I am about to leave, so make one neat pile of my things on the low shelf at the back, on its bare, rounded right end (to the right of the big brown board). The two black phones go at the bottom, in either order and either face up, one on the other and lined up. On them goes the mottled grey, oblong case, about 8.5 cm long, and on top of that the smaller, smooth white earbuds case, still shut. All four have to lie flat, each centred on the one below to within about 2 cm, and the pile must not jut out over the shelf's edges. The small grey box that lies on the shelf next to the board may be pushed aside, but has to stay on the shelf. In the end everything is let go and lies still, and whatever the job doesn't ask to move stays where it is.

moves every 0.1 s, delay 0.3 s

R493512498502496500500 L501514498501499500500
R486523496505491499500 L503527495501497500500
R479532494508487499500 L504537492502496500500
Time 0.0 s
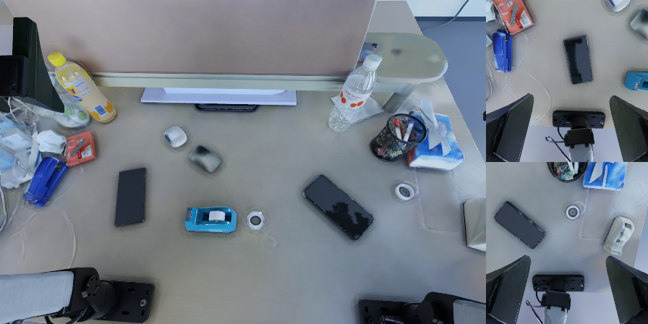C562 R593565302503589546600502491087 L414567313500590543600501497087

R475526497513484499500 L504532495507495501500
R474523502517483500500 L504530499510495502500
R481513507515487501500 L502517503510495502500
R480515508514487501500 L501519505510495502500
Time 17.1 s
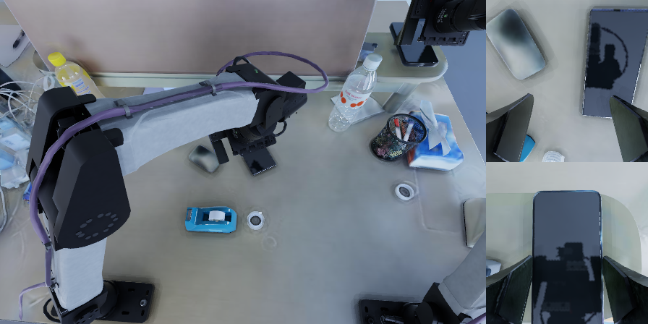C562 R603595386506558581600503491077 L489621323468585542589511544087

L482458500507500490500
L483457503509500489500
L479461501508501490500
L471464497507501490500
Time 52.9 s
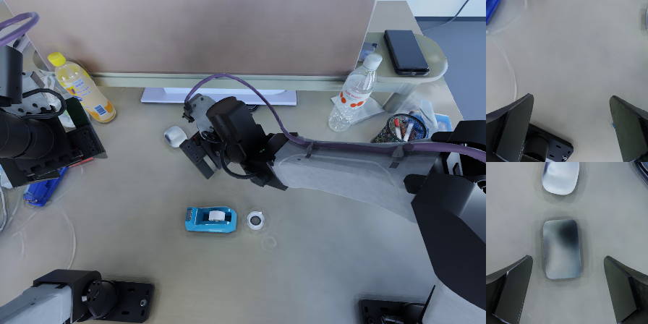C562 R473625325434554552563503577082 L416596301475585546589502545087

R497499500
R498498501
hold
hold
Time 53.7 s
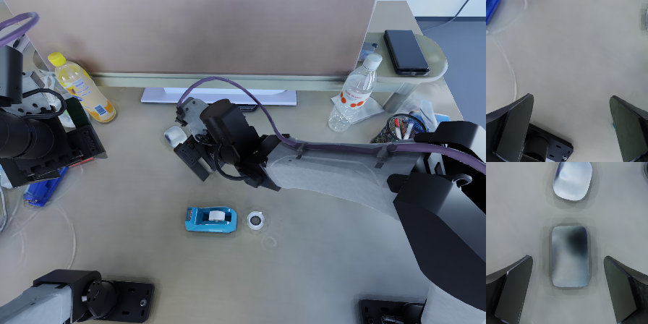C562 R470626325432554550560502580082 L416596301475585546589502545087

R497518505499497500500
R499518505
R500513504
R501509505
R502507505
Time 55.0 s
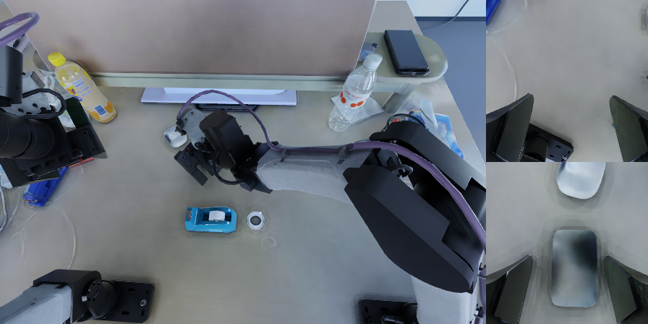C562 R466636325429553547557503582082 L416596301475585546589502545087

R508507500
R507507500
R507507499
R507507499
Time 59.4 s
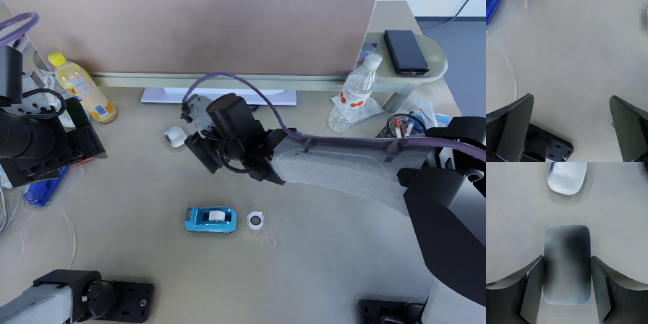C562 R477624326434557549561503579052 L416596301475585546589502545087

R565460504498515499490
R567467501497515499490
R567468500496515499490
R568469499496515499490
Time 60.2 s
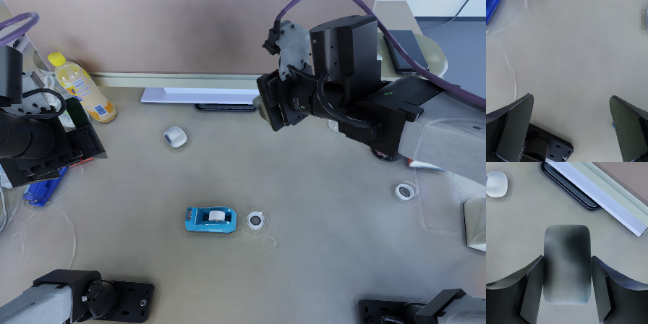C562 R517593335450552569582501558052 L416596301475585546589502545087

R529475497500505501490
R528471498501504502490
R529469500502504502490
R536466501503505502490
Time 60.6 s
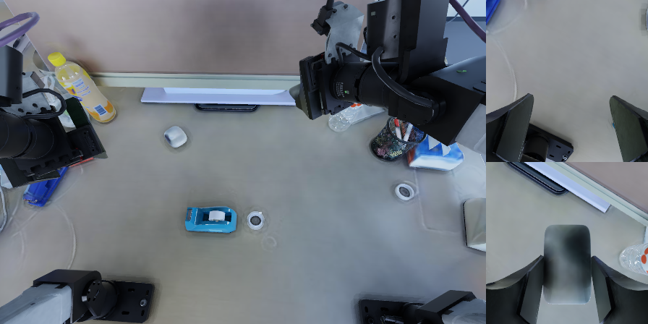C562 R534589336460556573588502547052 L416596301475585546589502545087

R529470500503504502490
R528471500503504502490
R529473501503503501490
R535472503502504501490
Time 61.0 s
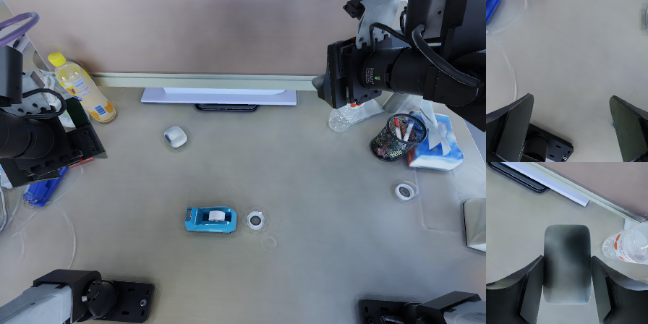C562 R545584338466556575592502540052 L416596301475585546589502545087

R529474503503504501490
R527477505503504501490
R528482507502504501490
R534483511501504502490
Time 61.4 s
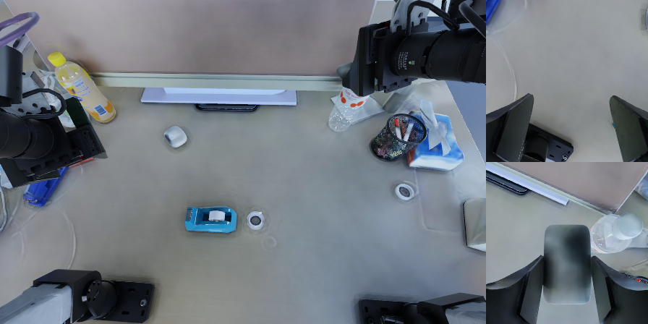C562 R556579341472556578594502533052 L416596301475585546589502545087

R528486511501504501490
R526494515500503501490
R525500517499503501490
R530500522499505501490
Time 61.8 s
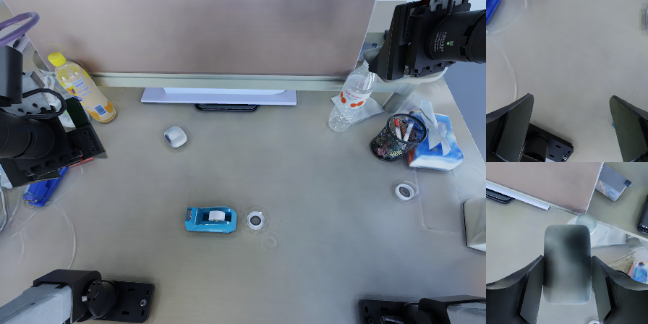C562 R567574344478553582597502526052 L416596301475585546589502545087

R526498517500504501490
R523499519501504501490
R522501523501504501490
R527502530501505501490
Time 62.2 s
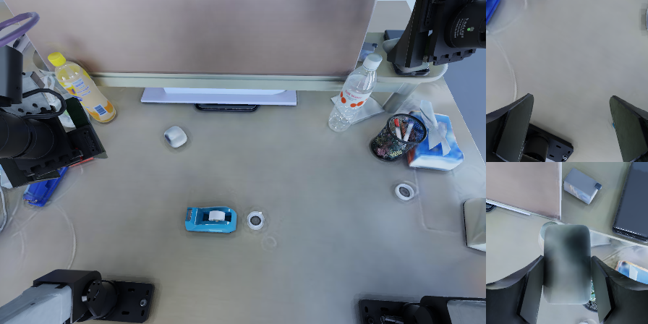C562 R577575350483555582598502519052 L416596301475585546589502545087

R523501525502505501490
R522502526502505501490
R521501530503505501490
R525501538504507501490
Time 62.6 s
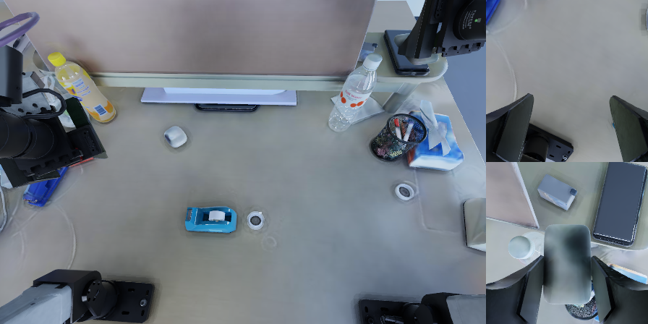C562 R585578357488557581599502513052 L416596301475585546589502545087

R522502530504507501490
R521504531504508500490
R521502535505508500490
R525502544506510500490
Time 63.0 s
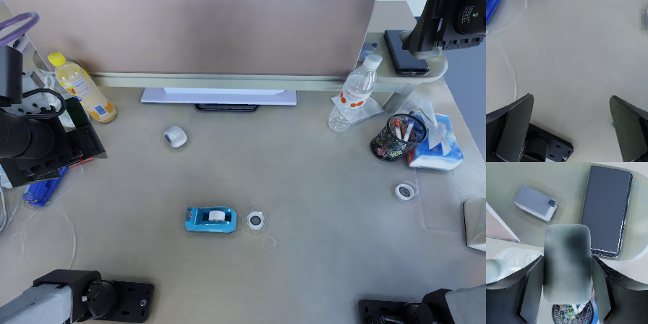C562 R590582365490557581599503510052 L416596301475585546589502545087

R522502535505509500490
R521506533504510501490
R518505532504509501490
R517503534505509501490
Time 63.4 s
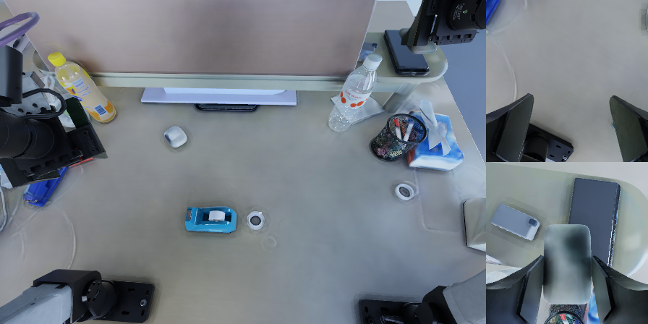C562 R595586374495557582600502504052 L416596301475585546589502545087

R517505530504509501490
R515504525503508500490
R512504517504507500490
R509506510503505501490
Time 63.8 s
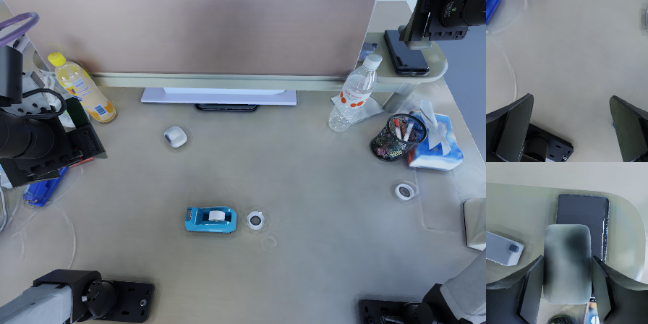C562 R598590383500557582600502499052 L416596301475585546589502545087

R507507506503504501490
R506511505502504501490
R506512504501504501490
R506511503501504501490
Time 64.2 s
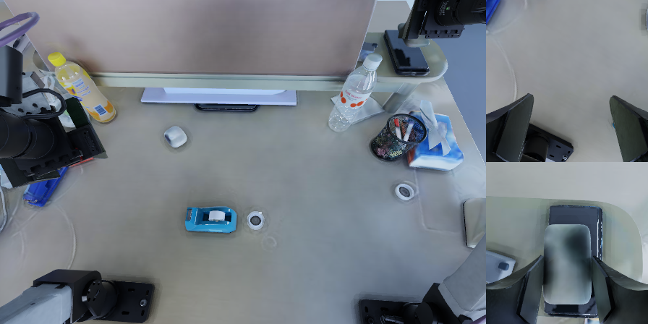C562 R600590386502555584600502496052 L416596301475585546589502545087

R505511504502503501490
R505514503502503501490
R505511502502503501490
R505504503502503501490
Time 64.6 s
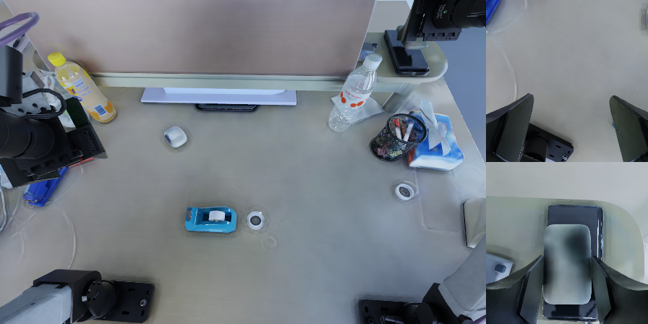C562 R600593386503555583600502496052 L416596301475585546589502545087

R505498504503503501490
R505497504503503501490
R505497504503503501490
R505496504503503501490
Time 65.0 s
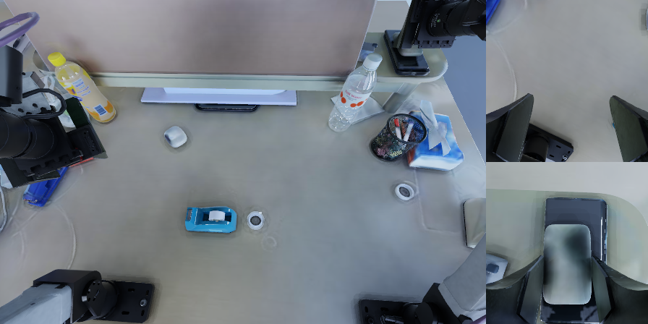C562 R600596386503557582600502496052 L416596301475585546589502545087

R504498503503503501490
R503499502
hold
hold
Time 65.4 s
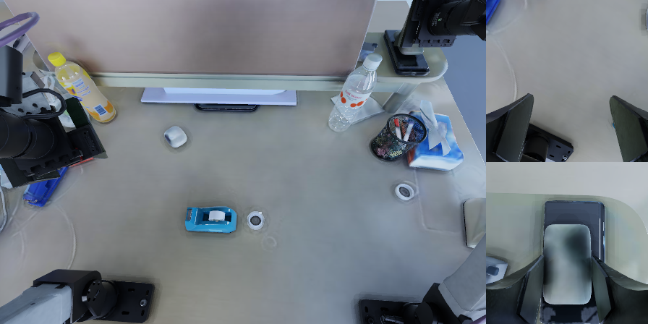C562 R601595387504555584600503494052 L416596301475585546589502545087

hold
hold
hold
hold
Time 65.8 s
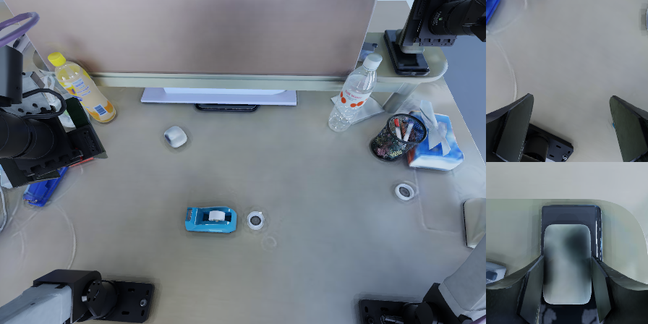C562 R601596387505554584600503493052 L416596301475585546589502545087

hold
hold
R500499499500500499536
R500499499500500499536
R500499499500500500526
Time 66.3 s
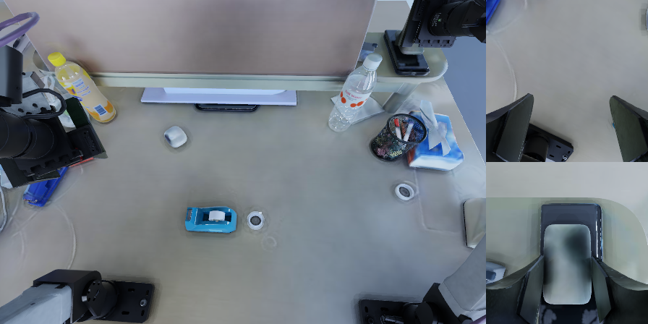C562 R601596387505554584600503492052 L416596301475585546589502545087

hold
hold
hold
hold
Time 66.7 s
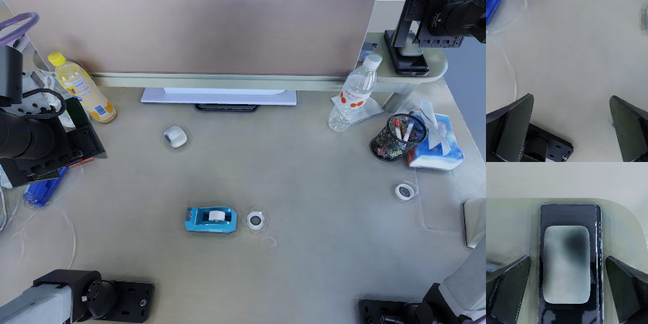C562 R602596387505554584600503492086 L416596301475585546589502545087

R499489499
R499479499
R499466496
R499456494
R497457485499497500500
R494462476496495500500
R488467466495493500500
R481466461497491500500
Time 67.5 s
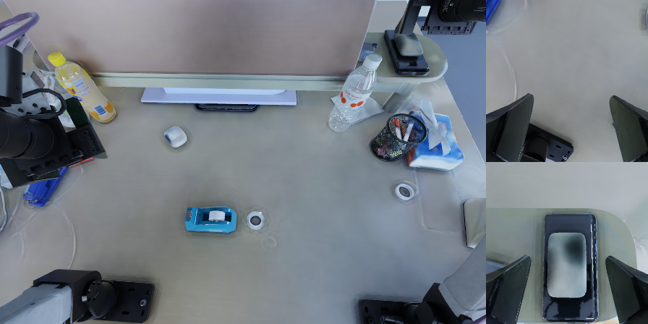C562 R602585387505552585600503492086 L416596301475585546589502545087

R474466458498490500500
R477479467497491501500
R474491470496491501500
R467503469495490501500
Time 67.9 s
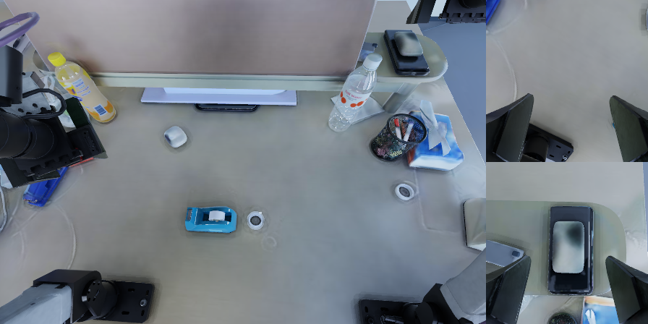C562 R600575377503553585600502495086 L416596301475585546589502545087

R459507464494489501500
R464499472496490501500
R464493475499490500500
R463497474499491500500
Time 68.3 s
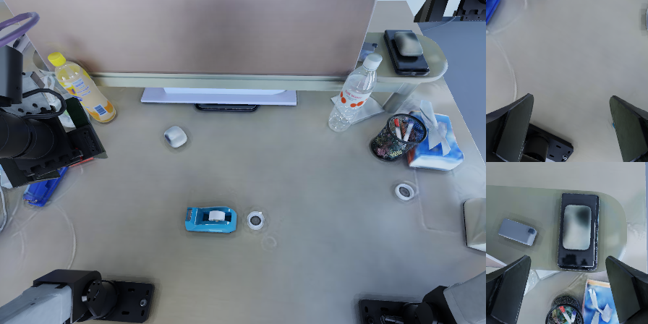C562 R594573367499555583600502500086 L416596301475585546589502545087

R458504469498490500500
R465500478500492500500
R466497482501493500500
R465498484502494500500
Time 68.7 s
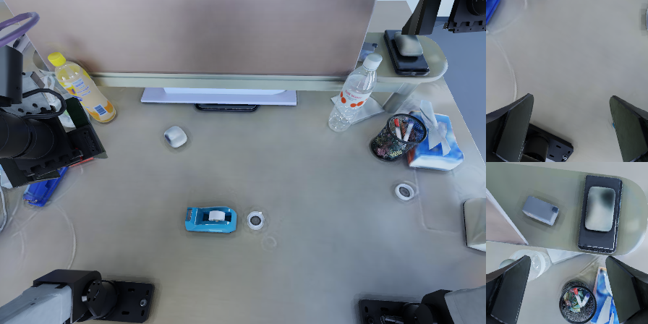C562 R584572358492557582600503507086 L416596301475585546589502545087

R459502481501493500500
R467501485501495500500
R468500489502496501500
R466501491503497501500
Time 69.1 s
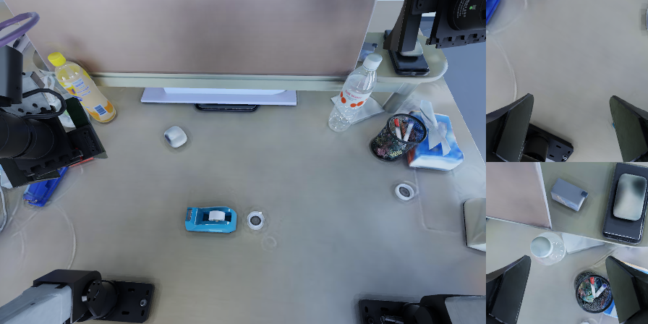C562 R572573351486557581599502516086 L416596301475585546589502545087

R459506488502496501500
R466503491502497501500
R467502495503498501495
R466503498503499501495
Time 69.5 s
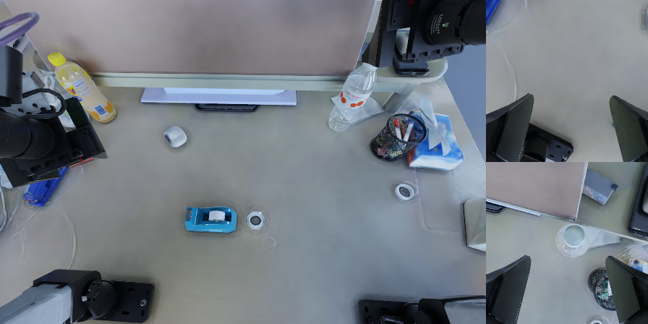C562 R561575346481557580598502522086 L416596301475585546589502545087

R458507497503498501500
R466505498502498501500
R468506500502499501500
R467507502502499501500
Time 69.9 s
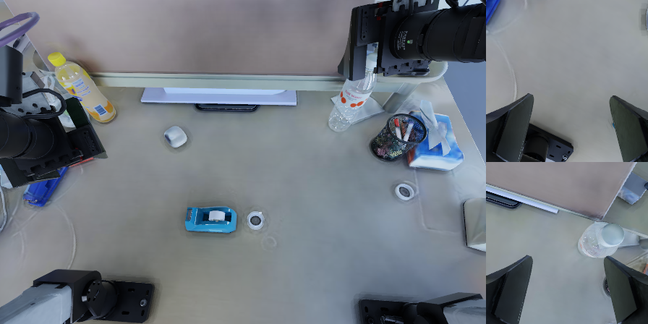C562 R549578344477556580596502526082 L416596301475585546589502545087

R459512502502498501500
R465514503
R466519506500499500500
R465524509499499500500
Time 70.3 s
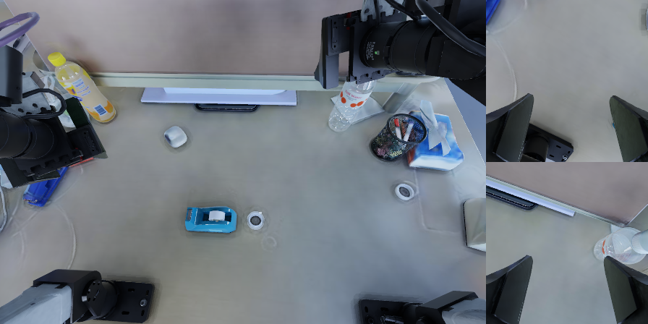C562 R539578342474554580595502530082 L416596301475585546589502545087

R458528508499498500500
R465525507
R465524507499498500500
R464523508500498500500
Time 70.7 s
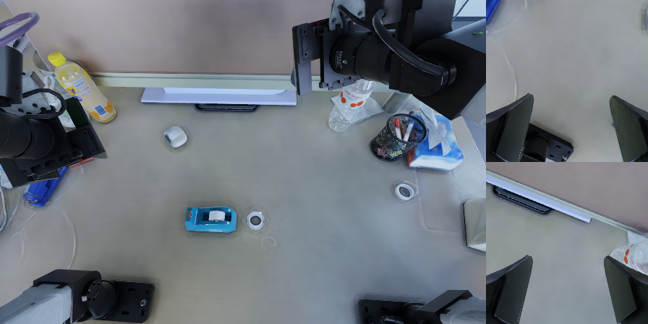C562 R528581342471552580594502533082 L416596301475585546589502545087

R457526508500497500500
R463522507
R463520508500498501500
R462516509501498501500
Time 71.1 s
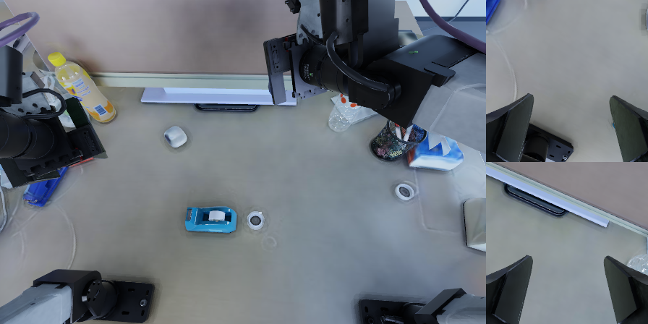C562 R517588342468553579593502537082 L416596301475585546589502545087

R454516510502497502500
R460511509502498502500
R460510509503498502500
R459510509503498502500
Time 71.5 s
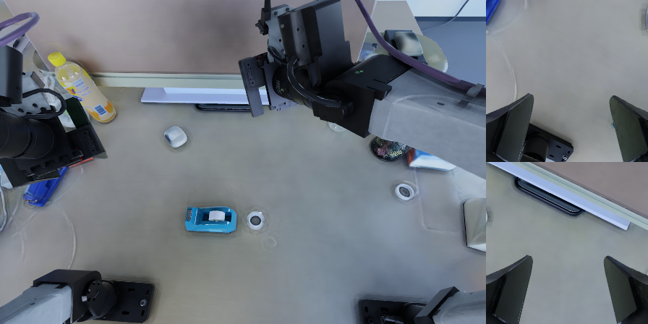C562 R507595342465554576591501541082 L416596301475585546589502545087

R453513509503497502500
R460513507502497502500
R461515506502497502500
R459515507502497502500
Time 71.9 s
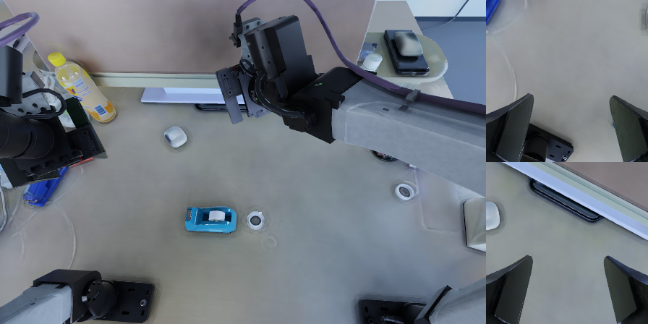C562 R496599343462553576590501544082 L416596301475585546589502545087

R452516507503496502500
R459515505502497502500
R460517503502497502500
R459517504502497502500
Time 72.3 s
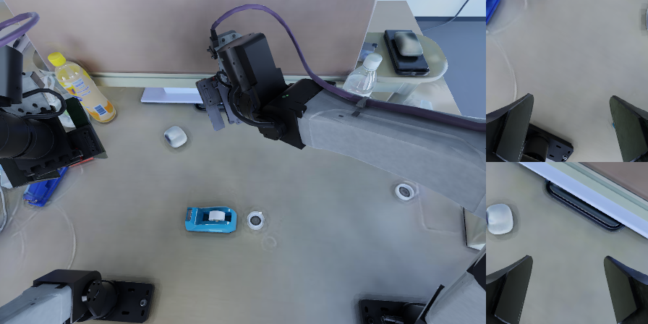C562 R486605343458552574588501548082 L416596301475585546589502545087

R452519505502496502500
R459518503501497501500
R460520501501497501500
R459521502501497501500
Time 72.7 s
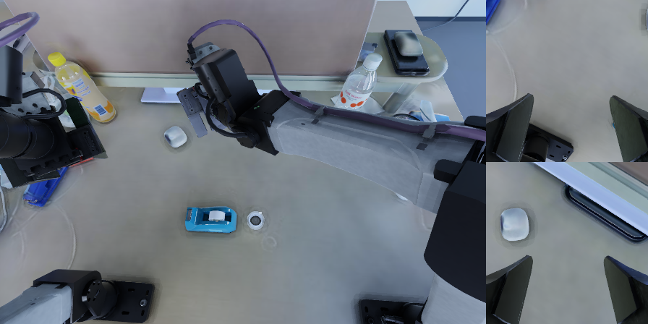C562 R475610343455551573585501552082 L416596301475585546589502545087

R455522504501496502500
R461521502501497501500
R466521500500497500500
R470518500
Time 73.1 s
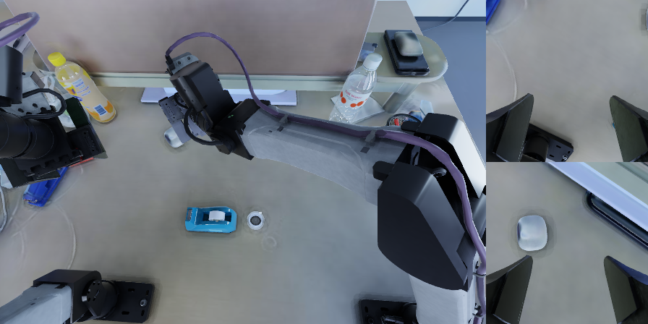C562 R464614343451550571583502556082 L416596301475585546589502545087

R471516501500498500500
R476519499
R480522498498498498500
R484524497498498497500
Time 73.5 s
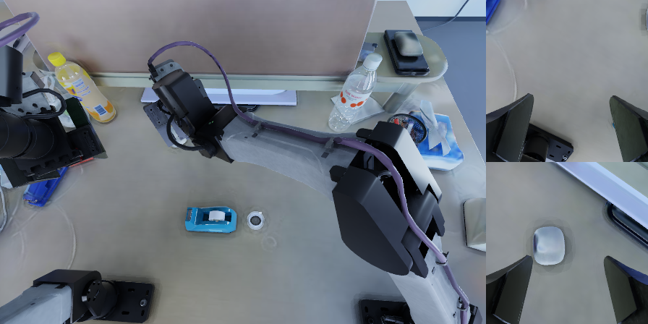C562 R455617344448548571581502558082 L416596301475585546589502545087

R487524496497499497500
R487523495497499497500
R486522495497498497500
R485523495497498497500
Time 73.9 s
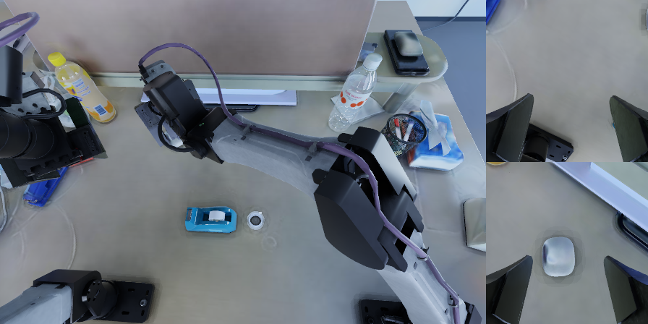C562 R451618344446546571580503559082 L416596301475585546589502545087

R488523495497499497500
R491523494497499496500
R494522493497499496500
R494520494497499496500
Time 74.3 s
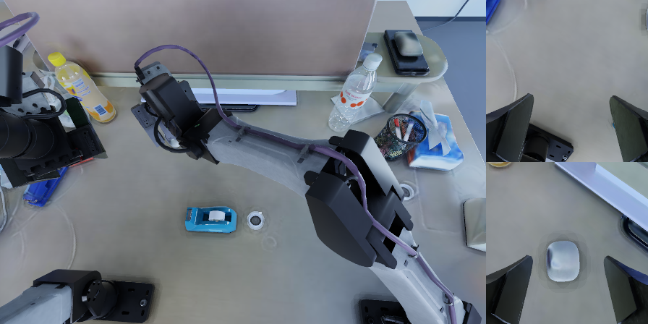C562 R448619345446546570580503560082 L416596301475585546589502545087

R495519495497499497500
R495519495497499497500
R496518495497499497500
R498513496498500497500
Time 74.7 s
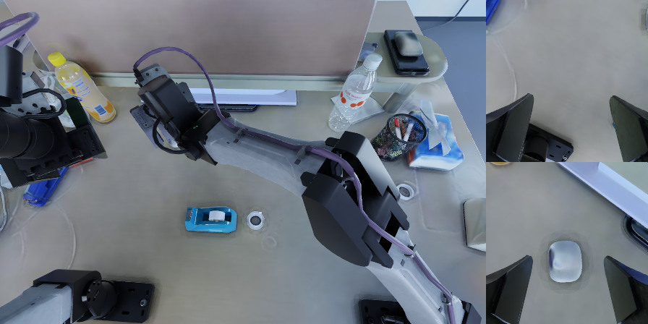C562 R447619344446546570580503560082 L416596301475585546589502545087

R499505498
hold
R500496502
R500497502
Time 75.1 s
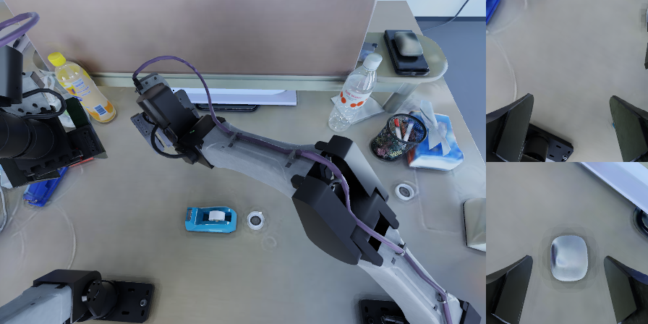C562 R447625342447551568579501561082 L416596301475585546589502545087

R501498502
R500498501
hold
hold
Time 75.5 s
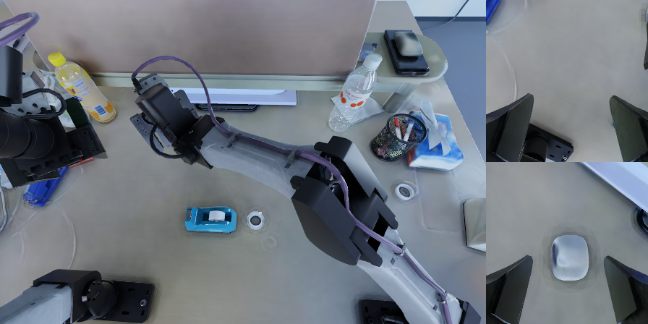C562 R446624343447550568579501561082 L416596301475585546589502545087

R499505503500498501500
R498511505500496501500
R497518505500496501500
R496523505500496501500
R496521505501497501500
R496515505501497502500
R497510505502497502500
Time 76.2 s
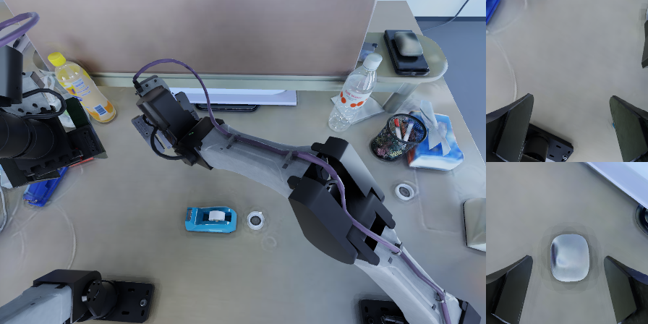C562 R446628343447551568579501561082 L416596301475585546589502545087

R497508505502497502500
R498510504502497502500
R499513503501497501500
R500516503
